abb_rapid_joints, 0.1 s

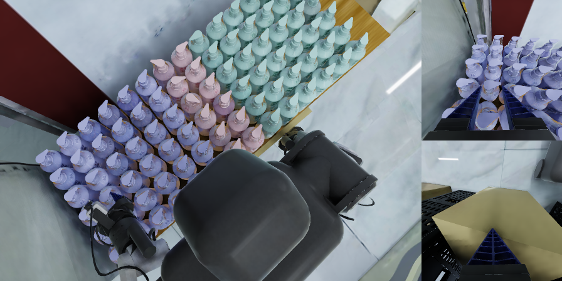R joints 10 -23 14 -46 11 13 116, 68 -447 -128, 15 -28 -95, -2 96 -29, 0. L joints 20 33 -22 -145 -16 64 46, 330 240 260, 80 7 -59, 9 -100 0, 50. Camera 119 -17 1230, 12 -12 -99, -69 -72 0
T_ROB_R: MoveAbsJ [10.5,-23.1,13.9,-46.3,10.6,12.6,116.1], vmax, fine, tool0;
T_ROB_R: g_MoveTo 0.0;
T_ROB_L: MoveAbsJ [19.6,32.6,-21.6,-145.1,-16.5,64.3,46.1], vmax, fine, tool0;
T_ROB_L: g_MoveTo 49.6;

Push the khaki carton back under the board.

T_ROB_R: MoveAbsJ [10.7,-23.1,13.9,-46.4,10.4,12.8,116.2], vmax, fine, tool0;
T_ROB_L: g_MoveTo 50.4;
